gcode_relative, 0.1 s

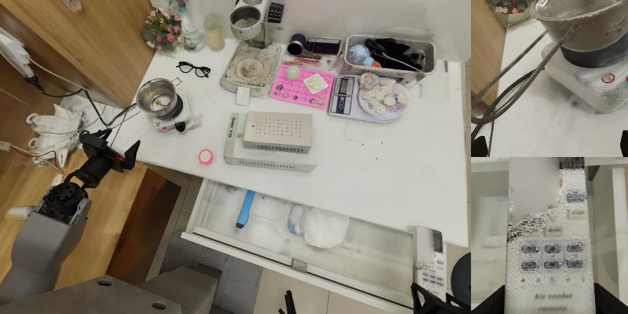R 284 -585 52, 50 1 -86, -5 -100 -4, 57. L 452 249 92, 93 0 -36, -12 -95 -30, 89. Camera 323 -211 613, 27 20 -94, 27 -95 -13

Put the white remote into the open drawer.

T1 G91 G1 X-12.3 Y2.6 Z-7.8 A0.7 B0.9 C1.3 S15.7
T2 G91 G1 X0.0 Y0.0 Z0.0 A0.0 B0.0 C0.0 S89.3
